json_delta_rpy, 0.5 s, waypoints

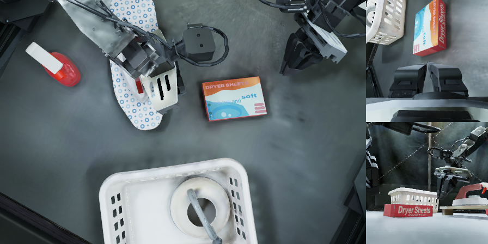R 52 -33 67, -4 48 -88, -71 -63 -31, 0. L -85 136 61, 79 -14 -59, -58 -46 -67, 0. Camera 149 23 759, -6 -3 -100, -48 88 0

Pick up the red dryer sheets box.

{"right": {"position": {"x": 4.2, "y": 2.4, "z": 2.7}, "rotation": {"roll": 0.7, "pitch": 0.5, "yaw": -1.2}}, "left": {"position": {"x": -2.6, "y": -2.2, "z": 2.3}, "rotation": {"roll": -0.7, "pitch": -0.4, "yaw": 0.1}}}
